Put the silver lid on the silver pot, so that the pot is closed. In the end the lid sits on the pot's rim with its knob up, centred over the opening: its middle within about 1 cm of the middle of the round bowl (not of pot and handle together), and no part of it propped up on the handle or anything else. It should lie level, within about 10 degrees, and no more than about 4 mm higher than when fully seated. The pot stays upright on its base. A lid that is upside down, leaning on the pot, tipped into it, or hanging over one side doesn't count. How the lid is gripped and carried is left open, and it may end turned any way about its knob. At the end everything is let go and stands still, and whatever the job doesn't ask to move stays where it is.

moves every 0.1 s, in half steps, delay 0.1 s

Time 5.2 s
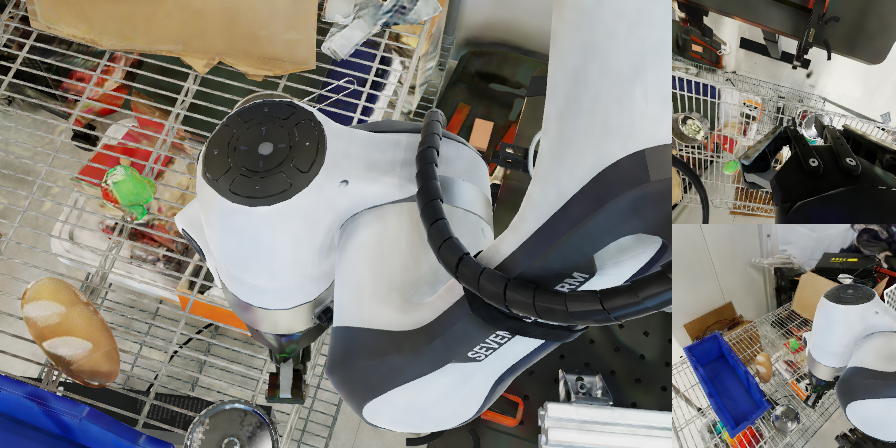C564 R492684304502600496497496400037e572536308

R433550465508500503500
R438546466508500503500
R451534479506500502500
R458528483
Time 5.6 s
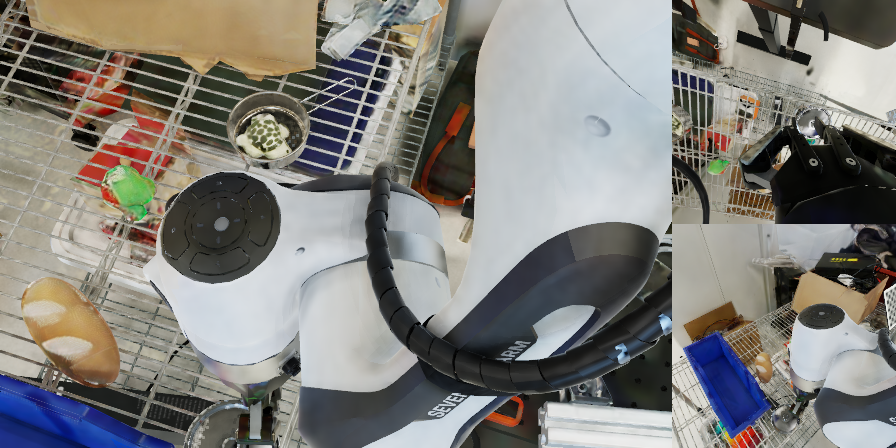C564 R486691298501600498498498400037e565541306

R461522489
R464518488
R468516489
R471514489
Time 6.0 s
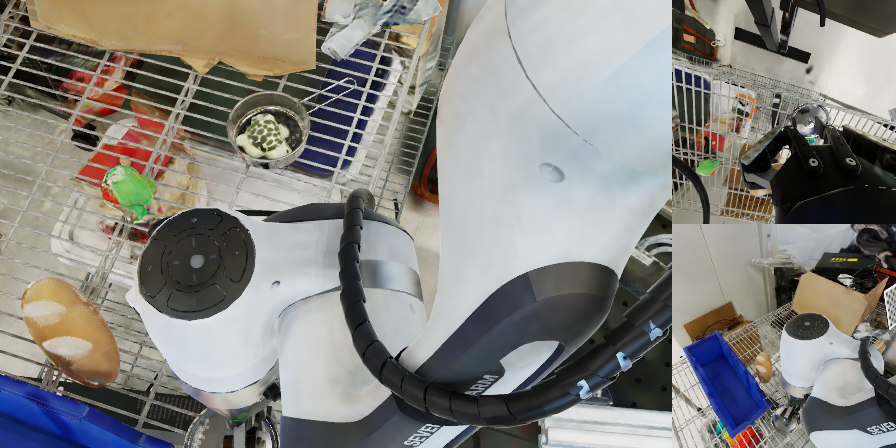C564 R483694295501600499499499400037e562544304

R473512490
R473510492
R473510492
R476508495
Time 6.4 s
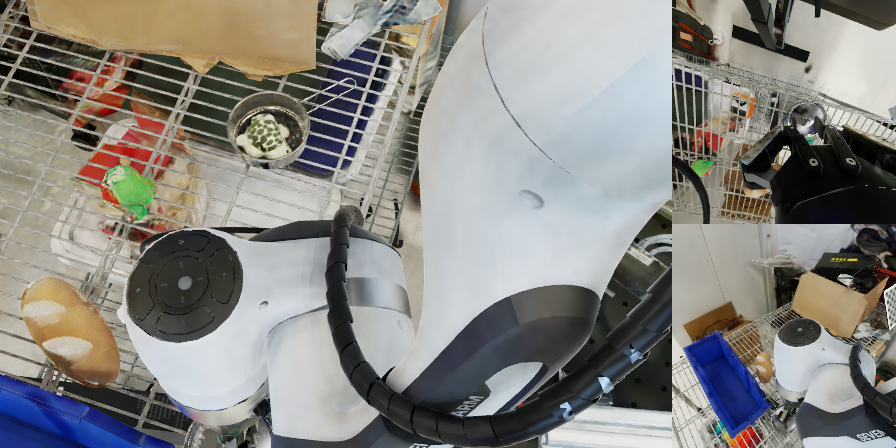C564 R481695293501600499499499400037e560546303

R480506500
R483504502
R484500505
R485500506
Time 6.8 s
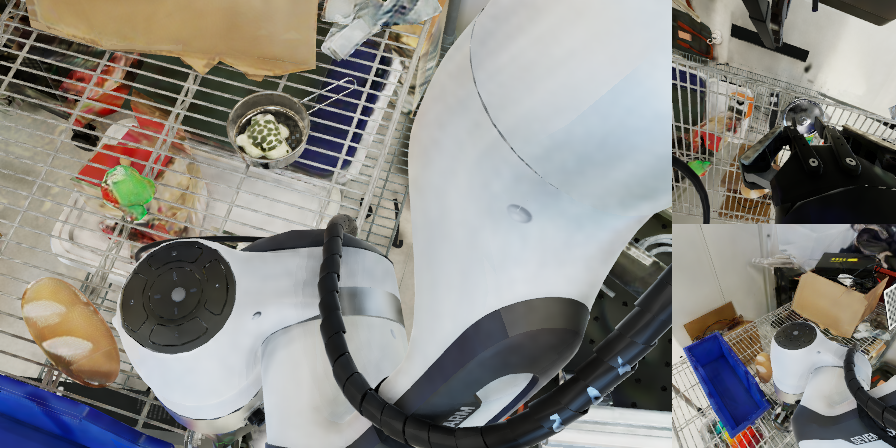C564 R480696292501600499499499400037e559547303

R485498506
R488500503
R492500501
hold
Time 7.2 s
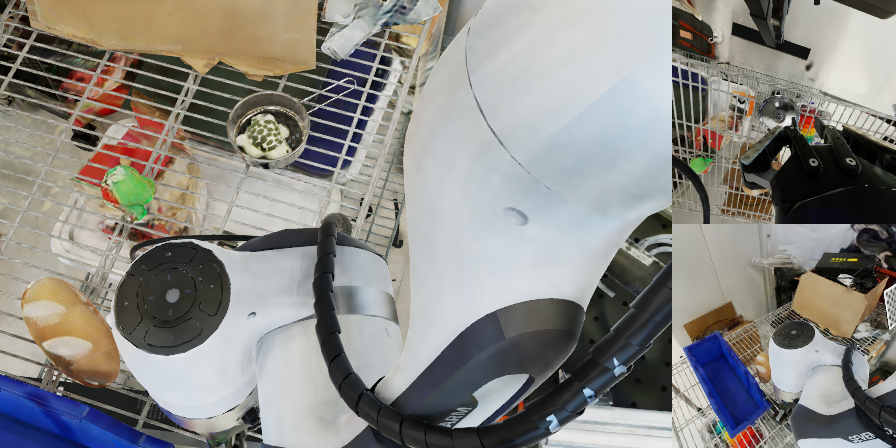C564 R478696293500600500498500400037e559547303

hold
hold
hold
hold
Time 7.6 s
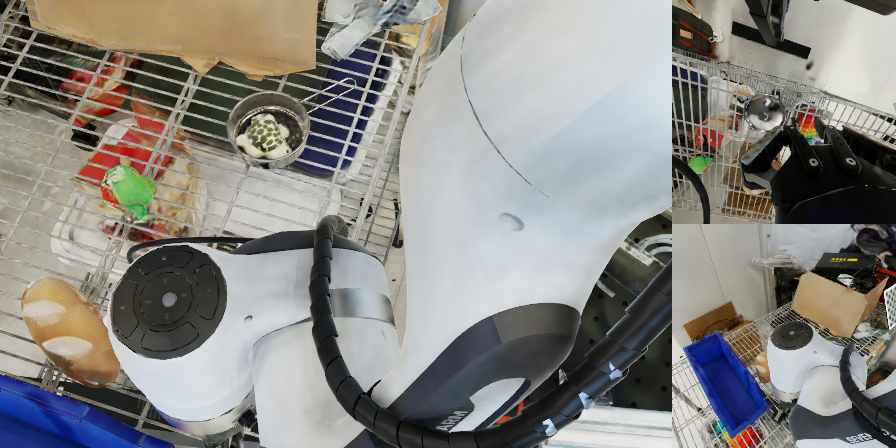C564 R478696292500600500498500400037e558548302

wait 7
R500502523
R499506544
R498512573
R497518588
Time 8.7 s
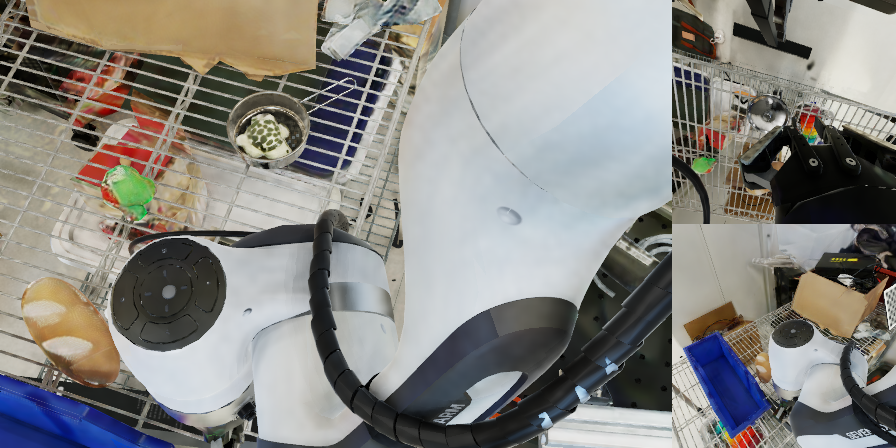C564 R478697296501600501496501400037e558548304

R496518572
R495522564
R493524550
R491526543498496503500
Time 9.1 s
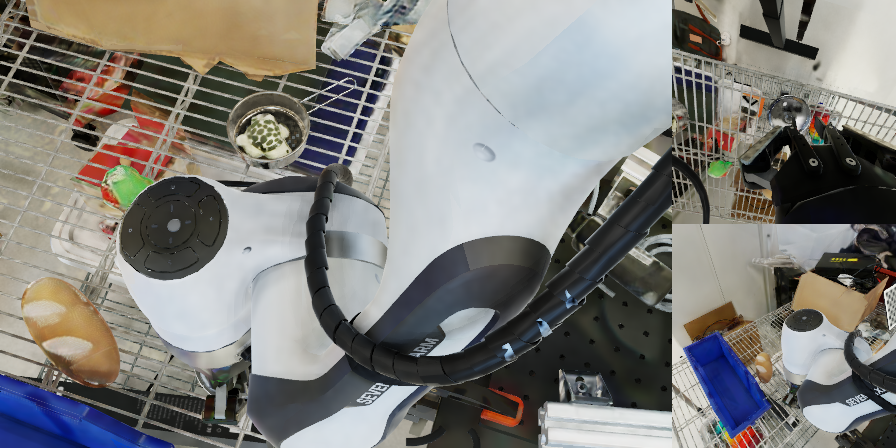C564 R479699308502600501496501400037e557549308

R489522532498496503500
R488524523496496505500
R487526518498494506500
R488528513498496506500
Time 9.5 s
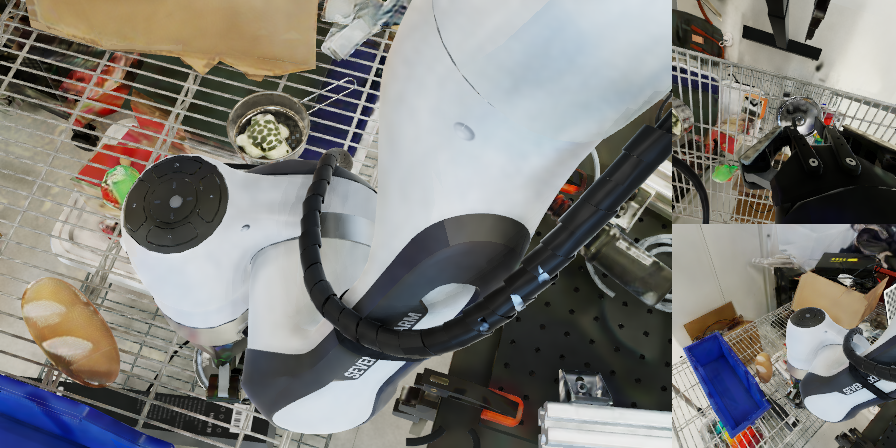C564 R479701312502600501496501400037e556551310

R487524510498496506500
R488524509496496505500
R488522506496496505500
R488522506496496505500
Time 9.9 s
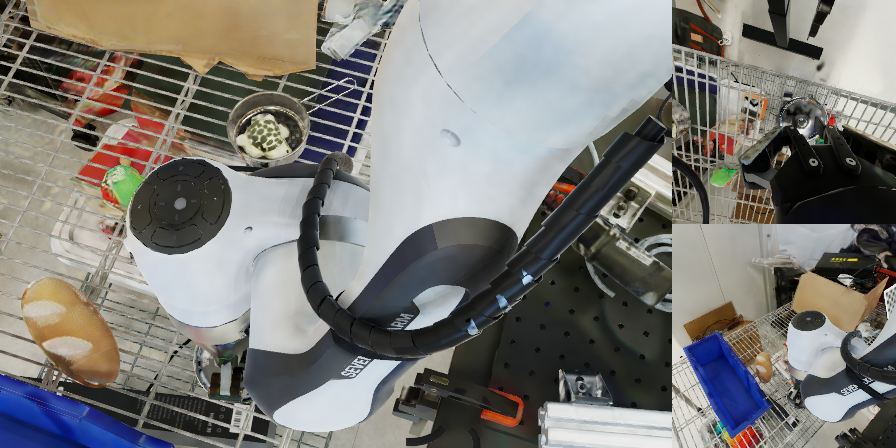C564 R479704313503600501496501400037e555553310

R488522503498496506500
R489522502498496506500
R489518502498496506500
R489512502498496506500
